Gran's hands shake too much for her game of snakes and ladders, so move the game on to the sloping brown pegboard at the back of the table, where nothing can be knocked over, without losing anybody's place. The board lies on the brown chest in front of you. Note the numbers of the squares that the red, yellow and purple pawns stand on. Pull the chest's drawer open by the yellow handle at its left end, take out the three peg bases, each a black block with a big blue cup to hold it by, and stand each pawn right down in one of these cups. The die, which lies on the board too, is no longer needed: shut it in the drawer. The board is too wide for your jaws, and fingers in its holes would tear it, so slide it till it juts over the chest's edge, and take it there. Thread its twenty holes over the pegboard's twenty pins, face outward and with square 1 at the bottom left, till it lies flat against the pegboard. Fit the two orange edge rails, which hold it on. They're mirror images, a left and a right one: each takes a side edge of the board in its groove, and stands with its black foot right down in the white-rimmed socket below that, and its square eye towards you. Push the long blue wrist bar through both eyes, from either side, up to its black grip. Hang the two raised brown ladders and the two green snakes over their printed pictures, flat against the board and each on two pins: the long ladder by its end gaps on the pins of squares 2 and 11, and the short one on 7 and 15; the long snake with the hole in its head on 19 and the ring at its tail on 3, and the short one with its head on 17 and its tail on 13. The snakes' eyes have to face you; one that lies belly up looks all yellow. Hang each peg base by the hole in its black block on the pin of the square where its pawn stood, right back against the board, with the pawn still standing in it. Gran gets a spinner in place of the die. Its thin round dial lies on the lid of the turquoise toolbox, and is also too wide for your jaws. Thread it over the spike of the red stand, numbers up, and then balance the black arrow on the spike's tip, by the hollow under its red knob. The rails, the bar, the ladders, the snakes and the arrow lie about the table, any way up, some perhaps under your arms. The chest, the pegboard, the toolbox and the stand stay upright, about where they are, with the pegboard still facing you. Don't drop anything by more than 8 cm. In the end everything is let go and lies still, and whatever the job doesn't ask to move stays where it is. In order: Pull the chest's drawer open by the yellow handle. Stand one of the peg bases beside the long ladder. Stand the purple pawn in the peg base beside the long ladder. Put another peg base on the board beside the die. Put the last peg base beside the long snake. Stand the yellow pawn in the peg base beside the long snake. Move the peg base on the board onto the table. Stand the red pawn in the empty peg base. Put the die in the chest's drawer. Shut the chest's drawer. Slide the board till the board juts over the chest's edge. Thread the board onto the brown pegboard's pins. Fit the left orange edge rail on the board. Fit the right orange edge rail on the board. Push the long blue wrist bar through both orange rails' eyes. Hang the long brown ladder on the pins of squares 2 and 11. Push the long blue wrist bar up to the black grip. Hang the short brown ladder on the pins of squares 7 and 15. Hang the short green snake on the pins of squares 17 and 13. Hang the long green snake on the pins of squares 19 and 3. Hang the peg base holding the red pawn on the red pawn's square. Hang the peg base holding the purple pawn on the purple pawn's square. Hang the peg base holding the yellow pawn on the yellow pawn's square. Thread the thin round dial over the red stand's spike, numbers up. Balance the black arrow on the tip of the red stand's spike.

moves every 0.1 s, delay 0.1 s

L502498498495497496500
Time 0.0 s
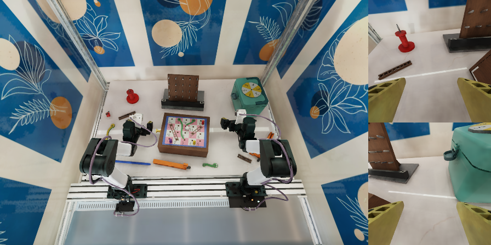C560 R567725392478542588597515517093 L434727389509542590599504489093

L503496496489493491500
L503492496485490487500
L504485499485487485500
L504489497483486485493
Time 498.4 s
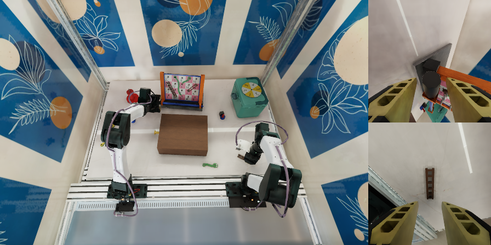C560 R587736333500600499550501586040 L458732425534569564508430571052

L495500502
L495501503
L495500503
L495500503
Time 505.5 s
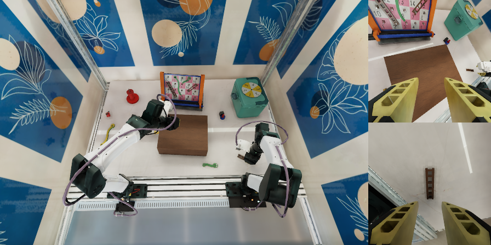C560 R587736333500600499550501586040 L485695370551571549585466460045

L497507499
L498504500
hold
hold
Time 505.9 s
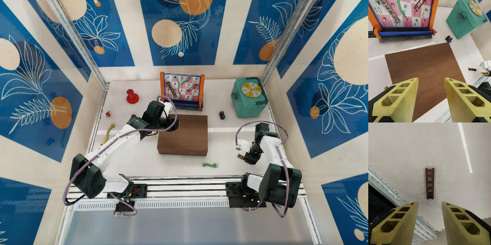C560 R587736333500600499550501586040 L485697369549572549586468461045

hold
R503505505503499500500
R505511510505499499500
R505516509505499499500
R505519507504499499500
R506519506503499499500
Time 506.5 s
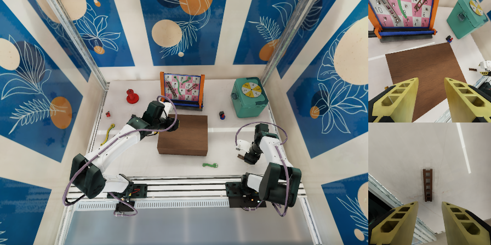C560 R588738334501600501550499587040 L484697369549573549587468462045

R506518506503498499500
R505514506503498499500
R504511503
R503509500501499500500
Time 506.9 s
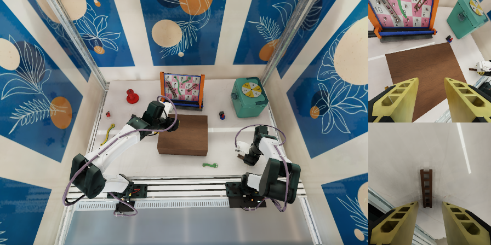C560 R589743334501600501550498587040 L484698369549573549587468462045

R502509497
R501509496499499501500
R500510495498498501500
R501509496
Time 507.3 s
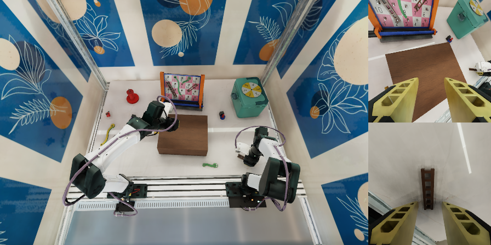C560 R589745333501600501550499587040 L484698369549573549587468462045

R501507498
R501505499
R501504500
R501504500
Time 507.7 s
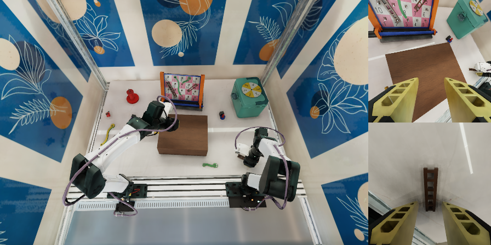C560 R589746332500600499549501587040 L484697369549572549587468462045

R501504500
R501504500
R501504500
R500504500
R500503500
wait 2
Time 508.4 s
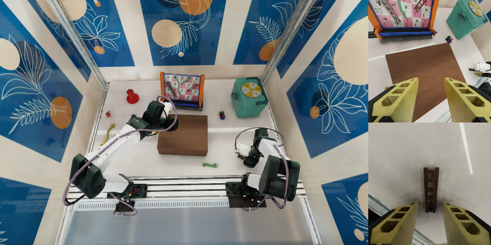C560 R589747332500600499549501587040 L485697370549572549586468461045

R500501500500500500460
R500501500500500500460
R500501500500500500484
R500501500500500500484
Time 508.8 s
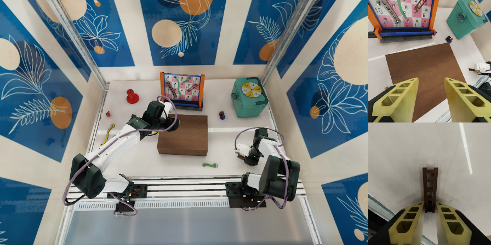C560 R589747332500600499549500587017 L485697370549572549586468461045

R500501500500500500484
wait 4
R503491510503500500490 L495499492501502501500
R506480520505500499490 L489497484502503502500
R509471531508501497490 L486496478503504503500
R511463539510502496490 L485496477503505504500
R508469528507503497490 L487502481501505505500
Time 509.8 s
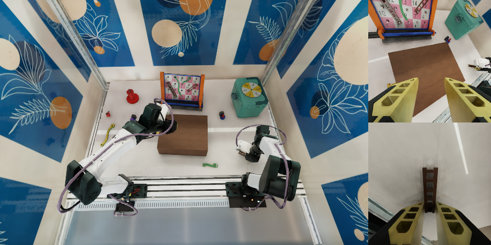C560 R591742339502600506549494587017 L482694366550569551586468459045

R507472524506507496490 L486507480499505507500
R507472525507512495490 L485509479499505507500
R507473525507513495490 L486509480498505507500
R507470531510516494490 L485506478499505507495
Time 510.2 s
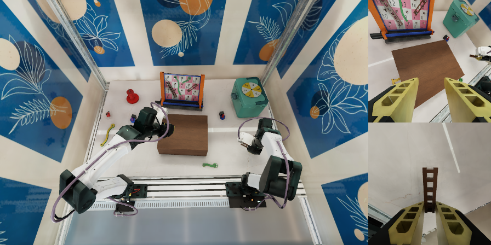C560 R593735348506599515552484584017 L479693360551568552585471456045

R508469534512519494490 L484506477499506507495
R506473529511516494490 L485508479499505507500
R506471534513518495490 L484508477499505507500
R505469538516520495490 L483508476499506508500
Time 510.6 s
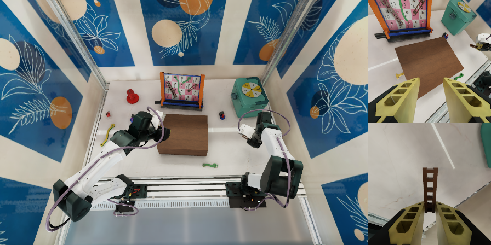C560 R594729355512597521561476576017 L475691355551568553584474452041

R505471536515517496490 L486509480498505508500
R503468540518519497490 L490509486497504507500
R502466544520520497490 L494511492496503506500
R501470538518517498490 L496512494496502505500
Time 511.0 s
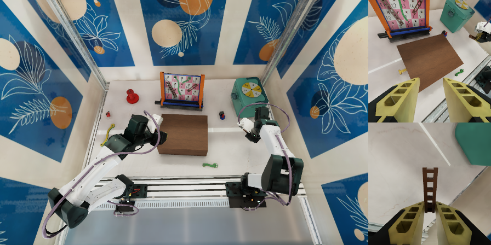C560 R594724362518595527570468564017 L472691351551568552583477449041

R500467542520518499490 L496510495496502505500
R498465544522520500490 L496510496496502504500
R493461551525522501490 L497509496497502504500
R490458554528523502490 L497509496497502504500
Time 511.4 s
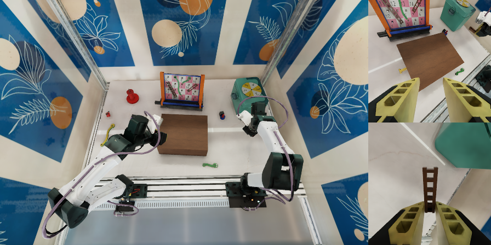C560 R592720371522591536578461550017 L472691350551569552583477449041

R489457554529523504490 L497509496497501504500
R487457553529524506490 L497509496497501504500
R485456552530523508490 L497509496497501504500
R482456551530523510490 L497509496497501504500
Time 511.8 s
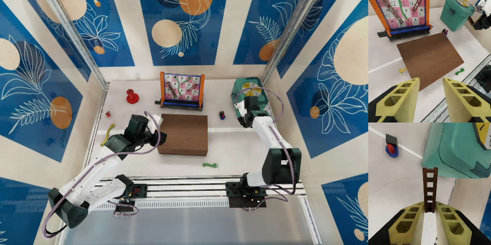C560 R587714382526584547586457529017 L472691350551569552583477449041

R479456549531522511490 L497509496497501504500
R477455548531522513490 L497509496497501504500
R474456547531521514490 L497508497497501503500
R473455546531521515490 L498506498497501503500
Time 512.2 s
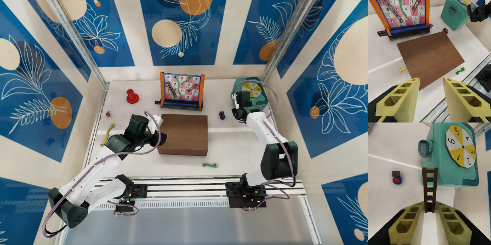C560 R580708393527577558592462507017 L472692350550570551583478449041

R470455544531520517490 L499505499498501502500
R468455542531519518490 L499504499
R466456540531518520490 L500502500
R465457538530518521490 L500502500
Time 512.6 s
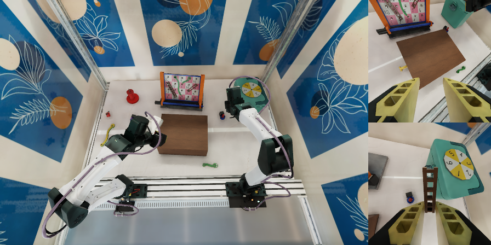C560 R571704401527570567596473490017 L472693349549571550583478449041

R462458536530517522490 L500502500
R460458534529517523490 L500502500
R472461527525514519490 L500502501
R472462525524513520490
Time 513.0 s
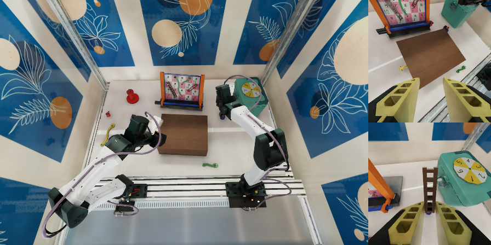C560 R557701409524561576597493475017 L471693349549571550583479449041

R469462525524513521490
R472464522522511518490
R466466521522510520490
R464467520522511522490
